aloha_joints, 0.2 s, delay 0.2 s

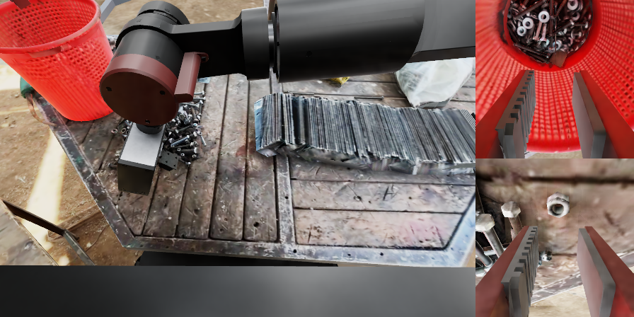R joints 27 123 -8 -60 -60 -59 1, 323 183 35, 1 39 -92, -100 2 0, 21. L joints -69 79 88 -58 10 -90 44, 544 373 249, 19 -1 -98, 63 77 12, 20. Torso joints 132. Base. Head 0 57. Camera 109 0 417, 55 0 -84, 0 -100 1
[-1.201, 1.379, 1.528, -1.008, 0.178, -1.573, 0.766, 0.28, 0.465, 2.143, -0.140, -1.051, -1.039, -1.038, 0.013, 0.29, 0.132, 0.000, 0.000, 0.000, 0.000, 1.001]

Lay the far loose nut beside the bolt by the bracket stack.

[-1.201, 1.379, 1.528, -1.008, 0.178, -1.573, 0.766, 0.29, 0.455, 2.143, -0.159, -1.063, -1.044, -1.017, 0.015, 0.28, 0.132, 0.000, 0.000, 0.000, 0.000, 0.999]
